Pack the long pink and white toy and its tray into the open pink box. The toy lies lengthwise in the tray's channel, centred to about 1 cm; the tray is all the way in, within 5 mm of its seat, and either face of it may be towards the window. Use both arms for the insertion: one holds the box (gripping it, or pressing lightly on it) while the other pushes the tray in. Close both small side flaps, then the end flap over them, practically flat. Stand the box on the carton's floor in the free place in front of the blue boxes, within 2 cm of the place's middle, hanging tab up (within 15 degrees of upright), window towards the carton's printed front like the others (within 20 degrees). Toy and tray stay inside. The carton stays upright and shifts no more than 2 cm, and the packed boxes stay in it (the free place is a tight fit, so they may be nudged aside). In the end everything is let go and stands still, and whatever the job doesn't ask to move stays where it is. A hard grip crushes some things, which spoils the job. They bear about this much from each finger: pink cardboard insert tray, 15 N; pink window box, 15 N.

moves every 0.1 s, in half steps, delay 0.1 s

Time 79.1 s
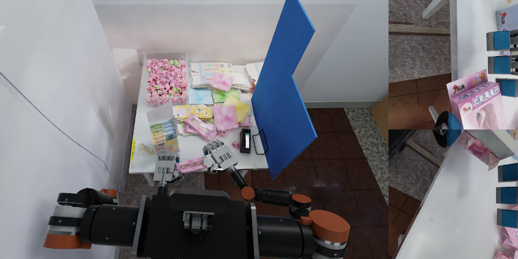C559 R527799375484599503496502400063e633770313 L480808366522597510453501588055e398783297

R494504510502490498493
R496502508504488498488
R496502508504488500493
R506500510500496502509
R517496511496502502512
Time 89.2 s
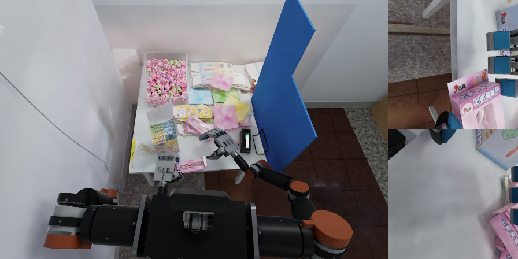C559 R525804396456589488507491401097e630760325 L480808366522597510453502588055e398783297

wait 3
R496500498
R496500498
R496500500
R496502500
R496502498
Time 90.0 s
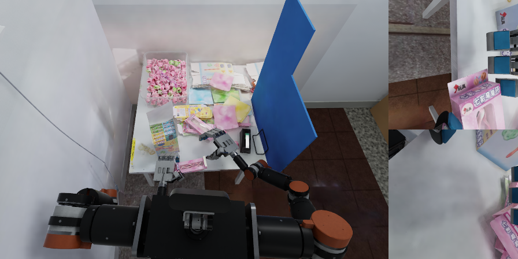C559 R524804396456589488507491401097e629760325 L480808366522597510453501588055e398783297

hold
R496500500
R494500500
R496500498
R496500498
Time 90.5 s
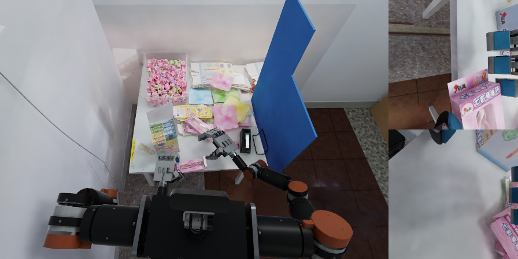C559 R523804396456589488507491401097e628760325 L480808366522597510453502588055e398783297

R496500498
R500500500
R500500500
R500500500
hold
R510494496502500496500
R520490489502500492500
R523488487500500492500
